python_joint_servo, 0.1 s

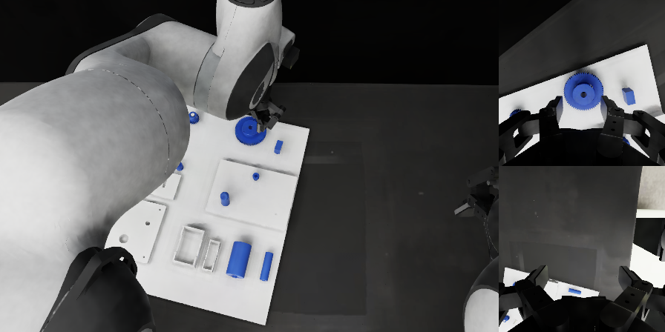R joints 1 -42 -1 -153 -1 113 46, 336 -252 316, 3 0 -100, -100 0 -3, 85. L joints -17 41 -6 -92 5 133 -35, 644 -6 68, 0 0 -100, -57 -82 0, 47. Camera 236 -2 822, 38 -1 -93, -1 -100 0
right.servo_j([0.013, -0.726, -0.013, -2.672, -0.016, 1.976, 0.798])
right.gripper.move(0.085)
left.servo_j([-0.302, 0.718, -0.096, -1.612, 0.092, 2.327, -0.611])
left.gripper.move(0.047)

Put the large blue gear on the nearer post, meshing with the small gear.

left.servo_j([-0.298, 0.716, -0.103, -1.613, 0.093, 2.326, -0.615])
